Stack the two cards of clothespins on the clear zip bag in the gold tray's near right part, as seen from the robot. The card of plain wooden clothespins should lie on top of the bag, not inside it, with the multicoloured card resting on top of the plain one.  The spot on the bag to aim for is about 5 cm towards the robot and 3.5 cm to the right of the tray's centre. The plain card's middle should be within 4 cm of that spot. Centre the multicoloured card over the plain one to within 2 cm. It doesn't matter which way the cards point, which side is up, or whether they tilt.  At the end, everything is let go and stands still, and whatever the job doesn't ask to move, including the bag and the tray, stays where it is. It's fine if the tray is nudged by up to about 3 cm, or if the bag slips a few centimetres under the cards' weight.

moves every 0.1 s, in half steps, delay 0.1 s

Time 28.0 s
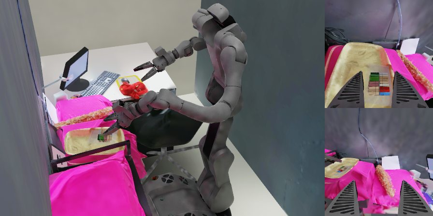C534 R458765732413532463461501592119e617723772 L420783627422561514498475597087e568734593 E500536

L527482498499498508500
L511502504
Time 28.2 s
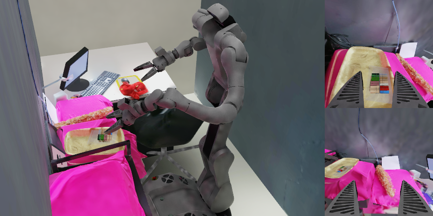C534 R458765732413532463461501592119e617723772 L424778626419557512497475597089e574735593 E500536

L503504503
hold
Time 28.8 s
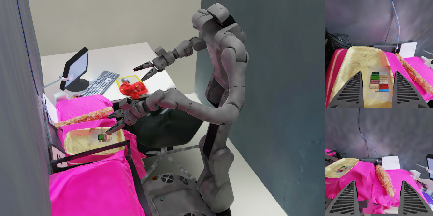C534 R458765732413532463461501592119e617722772 L425779626419557512497475597089e575735593 E500536

hold
hold
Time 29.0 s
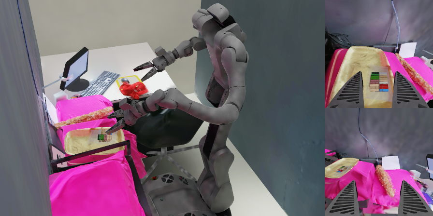C534 R458765732413532463461501592119e617722772 L425779626419557512497475597089e575735593 E500536

hold
hold
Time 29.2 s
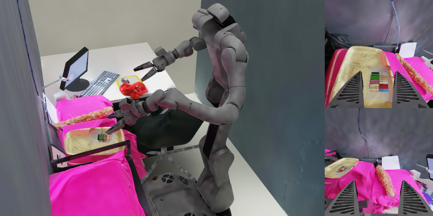C534 R458765732413532463461501592119e617722772 L425779626419557512497475597089e575735593 E500536

hold
hold
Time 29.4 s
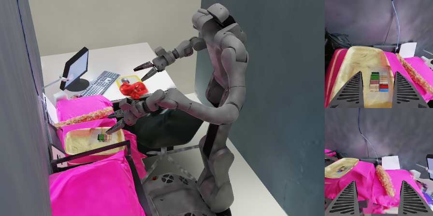C534 R458765732413532463461501592119e617722772 L425779626419557512497475597089e575735593 E500536

hold
hold
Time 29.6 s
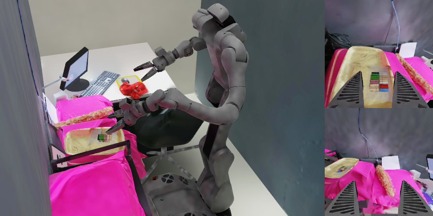C534 R458765732413532463461501592119e617722772 L425779626419557512497475597089e575735593 E500536

done
